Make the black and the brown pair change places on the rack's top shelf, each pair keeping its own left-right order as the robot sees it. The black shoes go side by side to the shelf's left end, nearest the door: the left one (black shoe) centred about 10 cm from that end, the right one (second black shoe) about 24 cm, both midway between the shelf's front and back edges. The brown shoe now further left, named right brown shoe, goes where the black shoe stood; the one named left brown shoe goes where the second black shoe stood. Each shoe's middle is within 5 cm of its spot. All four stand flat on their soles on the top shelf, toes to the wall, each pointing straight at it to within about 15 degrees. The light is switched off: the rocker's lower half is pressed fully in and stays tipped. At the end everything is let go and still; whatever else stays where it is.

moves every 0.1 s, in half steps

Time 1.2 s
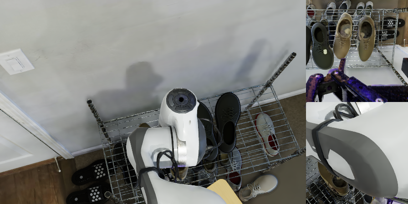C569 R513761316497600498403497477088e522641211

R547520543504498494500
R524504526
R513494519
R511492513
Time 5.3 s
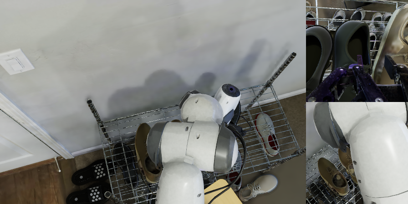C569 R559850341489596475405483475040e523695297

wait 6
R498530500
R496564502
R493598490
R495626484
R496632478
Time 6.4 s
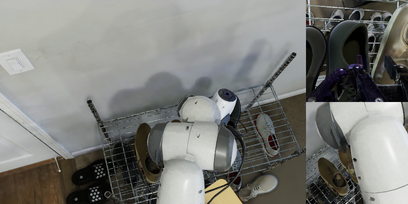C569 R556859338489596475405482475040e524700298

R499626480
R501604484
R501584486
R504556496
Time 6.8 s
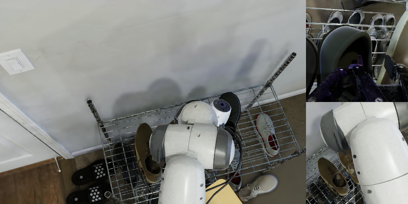C569 R555871334489596474405482475040e525709300

R506538504
R509524509
R509520511
R507520510
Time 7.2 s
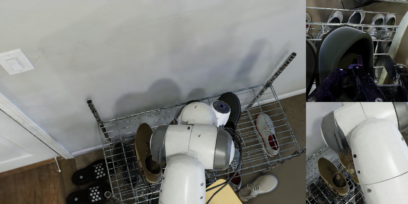C569 R555873333489596475405483475040e525711300

R507520508
R506520506
R504516504
R502510502
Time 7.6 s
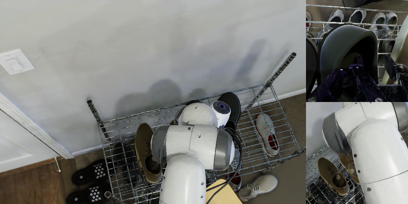C569 R555875334489596475405483475040e526713300

R500506502
R500504502
R500504502
R500504502
R500504502
R500504502
R500504502
R500504502
R500504502
R500504502
R500504502500502500461
R500504502500502500461
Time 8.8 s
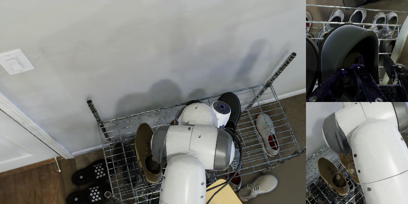C569 R556875334490596476405483475032e526713300

R498504502500500500464
R492502499500500500474
R492498499500500500484
R502496500500500498492
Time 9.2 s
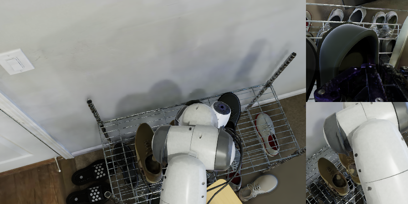C569 R555876334489596476405483475008e526713300

R497478492500500498493
R495460484500500498493
R495426482
R492392478
R495352480
R499324480
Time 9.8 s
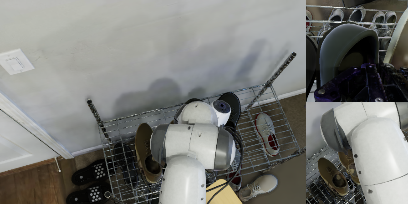C569 R555869335490597477405484475008e525707299

R501318488
R501324490
R499368482494500502493
R500408472492498501493
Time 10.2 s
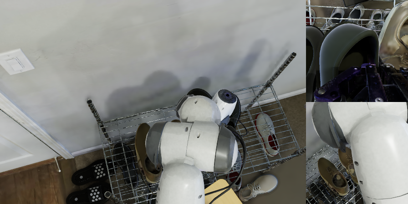C569 R555851339489597479405484475008e523693296

R499444462492498499493
R501462460492498499493
R501466464492498499493
R504464472494498498493
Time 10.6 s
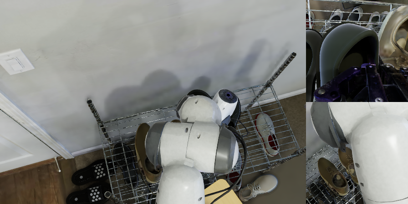C569 R555849336489597477405483474008e522690295

R502464478
R499468486
R498476494
R498488498
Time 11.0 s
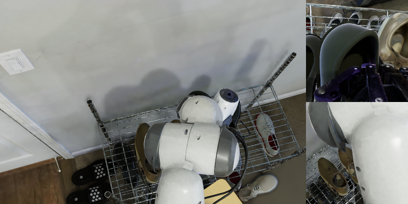C569 R555844334489596476405483474007e522687293

hold
R502506500
R502508502
R502508504
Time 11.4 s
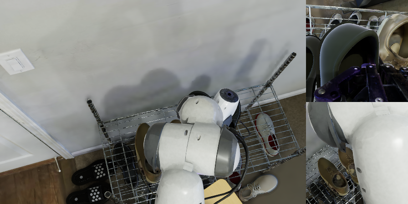C569 R555844333489596475405483475007e522686293

R502508506
R502508506
R502508506
R502508506
R502508506
R502508506
R502506506
R502504506
R502502504
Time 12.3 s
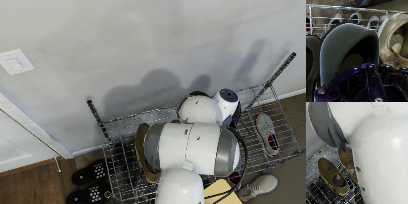C569 R555844334489596475405483475007e522687293

hold
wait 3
R465496487
R428494475
R377490459
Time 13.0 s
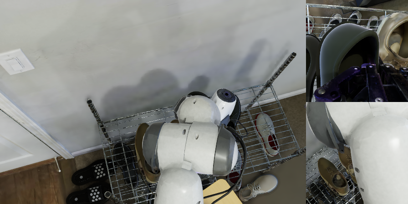C569 R552845333490596475405483475007e520686293

R337482444
R313470433502498502494
R308462428
R312456425504498502494
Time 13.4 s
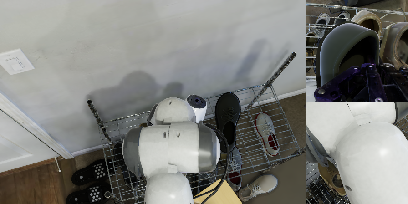C569 R525846327491596474405483472007e509682291

R318454425
R324454425
R326456424504500502494
R328458426
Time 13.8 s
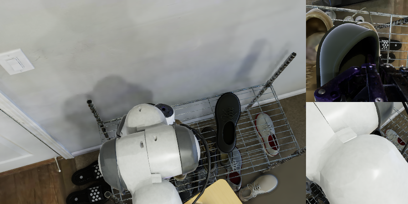C569 R501844319491596474406483471007e498677287

R330460428504500502494
R327464434
R325468443504500502494
R352514455
